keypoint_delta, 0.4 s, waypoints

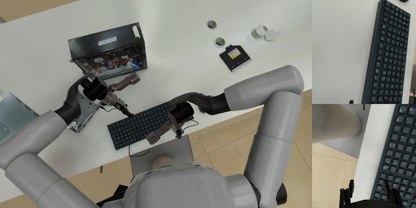R 86 921 63, -3 98 -17, -55 13 83, 60. L -140 917 162, 37 91 -16, 54 -35 -77, 61. Camera 1006, 0 98 21, 100 0 0

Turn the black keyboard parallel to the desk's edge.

R501496500506498491495501508 L501495502504499496494502512
